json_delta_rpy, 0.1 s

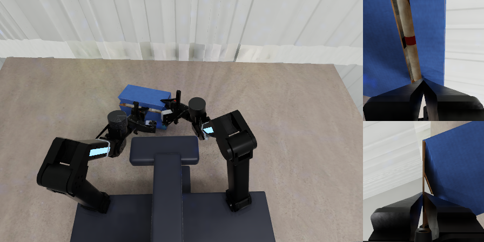R 430 29 184, 56 81 -14, -35 9 -93, 3. L 397 101 174, 81 -49 -32, 27 -17 95, 0. Camera -97 -32 945, 49 -2 -87, -2 -100 1

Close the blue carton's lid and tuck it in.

{"right": {"position": {"x": -0.8, "y": 0.0, "z": -2.3}, "rotation": {"roll": -0.3, "pitch": -1.6, "yaw": 0.0}, "grip": 0.00}, "left": {"position": {"x": -0.2, "y": 0.8, "z": -2.2}, "rotation": {"roll": 0.1, "pitch": 0.2, "yaw": 0.1}}}
